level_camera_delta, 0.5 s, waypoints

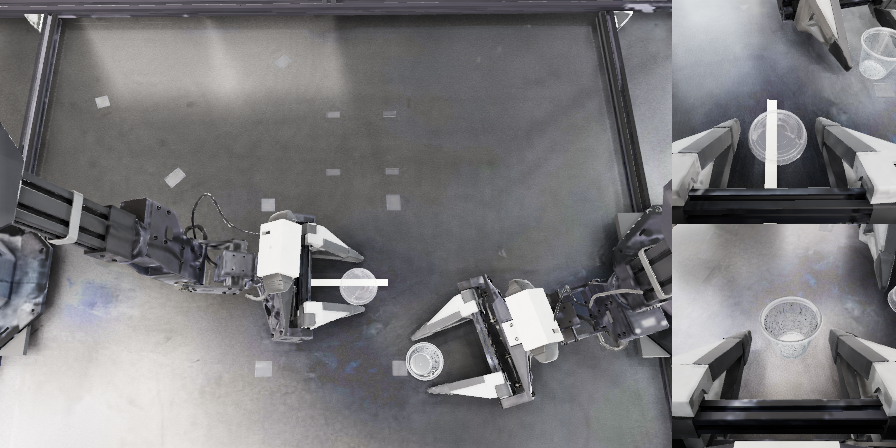R 108 756 72, -90 34 -26, -28 0 96, 60. L 19 753 170, 90 43 -1, -1 -1 -100, 59. Camera 774, -1 95 31, 100 1 0

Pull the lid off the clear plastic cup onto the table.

R520485506500501501501 L477486500500500500501
